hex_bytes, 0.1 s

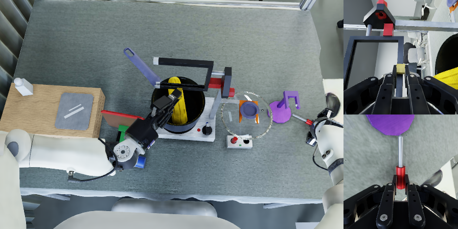R 500 961 327, 24 88 42, 43 -48 76, 18. L 13 711 324, 63 0 78, 3 100 -2, 16. Camera 988, 0 93 36, 100 0 0

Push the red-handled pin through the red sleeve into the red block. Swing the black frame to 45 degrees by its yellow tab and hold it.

7F87FC73A7FF806807D8F8137F17EA7B77FC7BCDE9
